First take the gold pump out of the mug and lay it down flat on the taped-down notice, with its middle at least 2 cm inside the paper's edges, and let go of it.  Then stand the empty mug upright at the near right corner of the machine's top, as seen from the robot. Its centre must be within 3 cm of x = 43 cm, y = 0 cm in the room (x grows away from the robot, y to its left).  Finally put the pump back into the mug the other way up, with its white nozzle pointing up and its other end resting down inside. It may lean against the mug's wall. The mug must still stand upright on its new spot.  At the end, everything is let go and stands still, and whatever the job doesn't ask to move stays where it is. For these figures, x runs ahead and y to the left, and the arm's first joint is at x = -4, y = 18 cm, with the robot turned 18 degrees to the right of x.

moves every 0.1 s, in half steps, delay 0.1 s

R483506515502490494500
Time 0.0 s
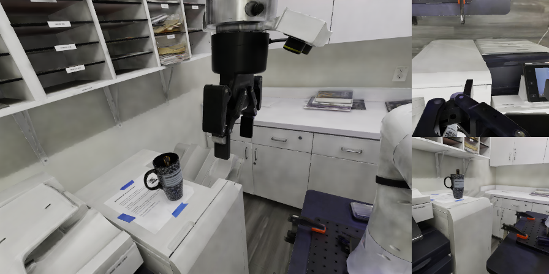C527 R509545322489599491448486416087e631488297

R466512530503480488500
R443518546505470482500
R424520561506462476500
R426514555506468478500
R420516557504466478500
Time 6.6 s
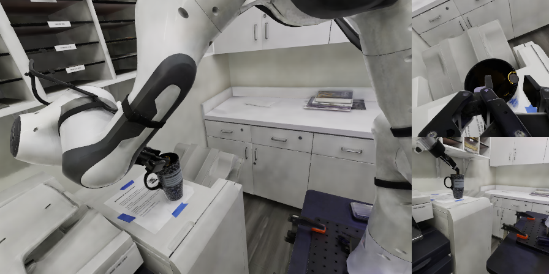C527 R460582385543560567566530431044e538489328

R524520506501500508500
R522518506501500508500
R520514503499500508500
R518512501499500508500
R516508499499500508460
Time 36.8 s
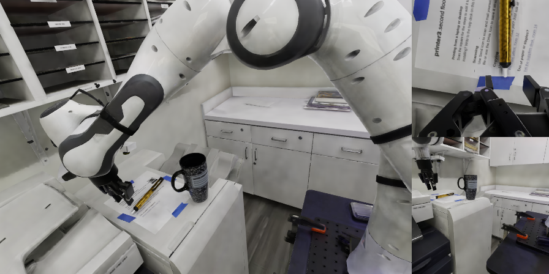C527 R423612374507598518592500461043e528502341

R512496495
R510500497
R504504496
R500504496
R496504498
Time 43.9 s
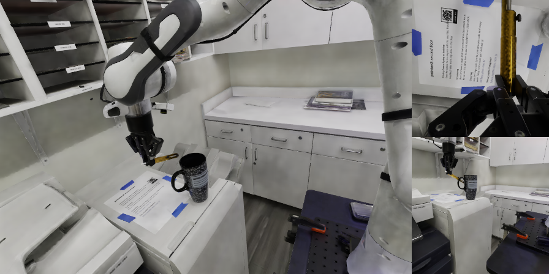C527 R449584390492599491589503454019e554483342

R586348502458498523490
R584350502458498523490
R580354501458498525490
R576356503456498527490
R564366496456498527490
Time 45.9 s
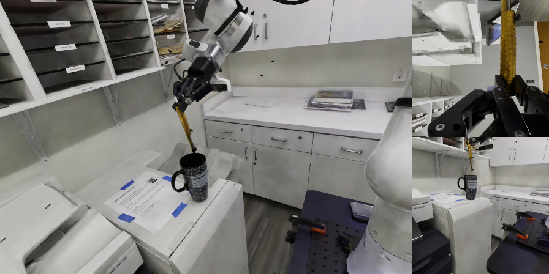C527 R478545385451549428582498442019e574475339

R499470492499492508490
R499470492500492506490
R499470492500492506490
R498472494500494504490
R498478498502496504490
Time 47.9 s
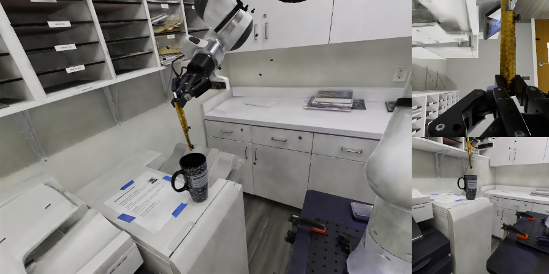C527 R478542383451546426584500445019e574476340

R500602506
R500594506
R499596508
R499596508
R499584508
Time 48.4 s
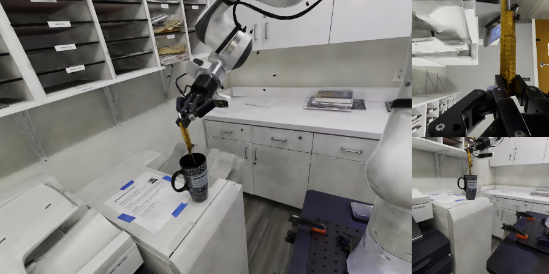C527 R478559383451545426583500445019e571477344

R500590506
R500592506
R500586506
R502580506
R502570506
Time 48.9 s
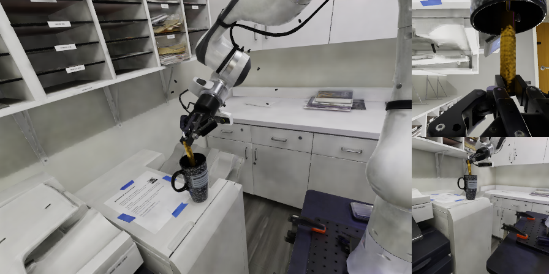C527 R479574383451545426583500445019e568480349

R499560508
R499552508
R500544506
R500536506
R500530506
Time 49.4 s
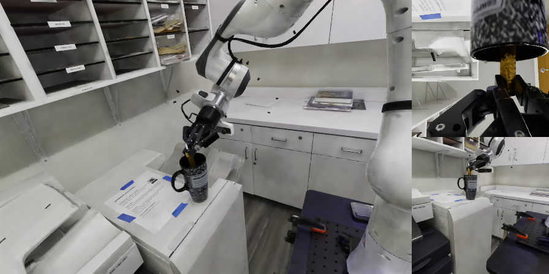C527 R479582384451545426583500445019e566482353

R500528504
R500528504
R500528504
R500526504
R498520504
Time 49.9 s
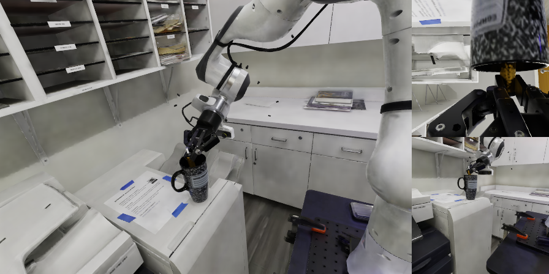C527 R479586384451545426583500445019e565483354

R498516504
R498512504
R498510506
R500508506
R500508504
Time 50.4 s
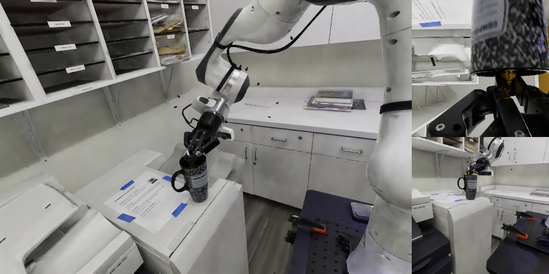C527 R479587384451546426583500445019e565484355

R500506502
R500504500
hold
hold
hold
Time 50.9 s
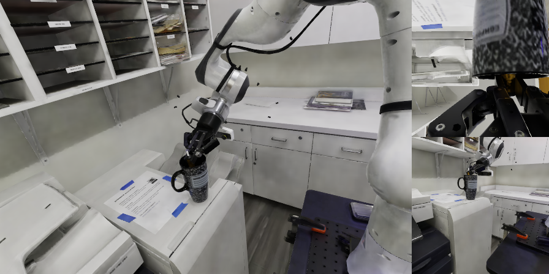C527 R479588384451547426583500445019e565484355

R500500500498498498515
R500498502498498498515
R500498502498500500515
R498498502498500500507
hold
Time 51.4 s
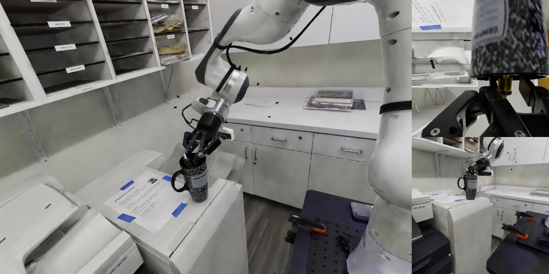C527 R479588384452547426584500445034e565484355

hold
hold
hold
R500496500
R500496498
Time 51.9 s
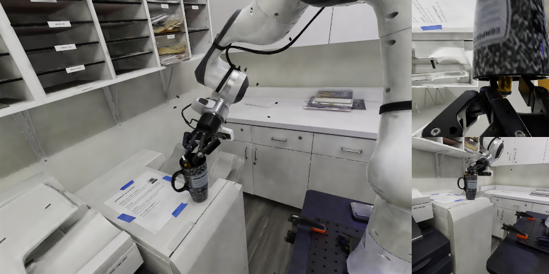C527 R479588384452547426584500445033e565484355

R502496498
R509484511
R515472521
R525456538
R535444548
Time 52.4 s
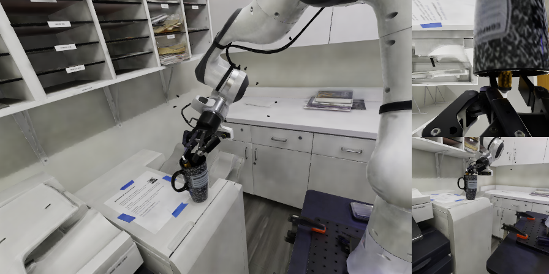C527 R479585386452546426584500446033e565484356

R540430553
R540420553
R539410551
R539402547
R528428532
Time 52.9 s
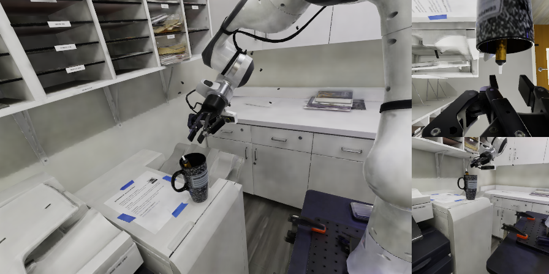C527 R485572396451545425584500445033e568483356

R519456517
R510482503
R506496496
R506500494
R504498496
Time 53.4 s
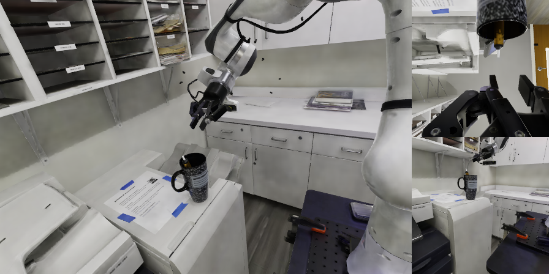C527 R487566399452546426584500445033e570483355

R504498496
R504498496
R502498496
R502498496
R502498496
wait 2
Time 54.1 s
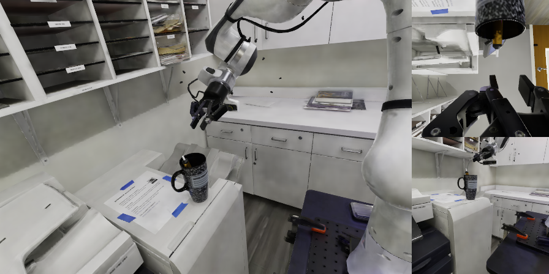C527 R488566398452546426584500445033e570482355

hold
hold
hold
hold
hold
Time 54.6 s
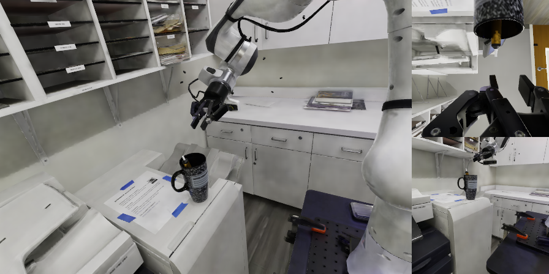C527 R488566398452546426584499445033e570482354

hold
hold
hold
hold
hold
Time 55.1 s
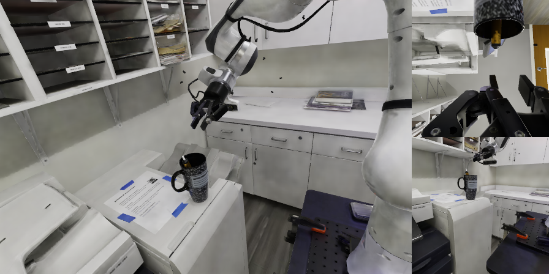C527 R488566398452546426584499445033e570482354

hold
hold
hold
hold
hold
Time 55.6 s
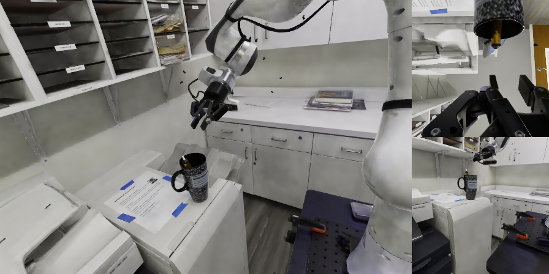C527 R488566398452546426584499445033e570482354

done
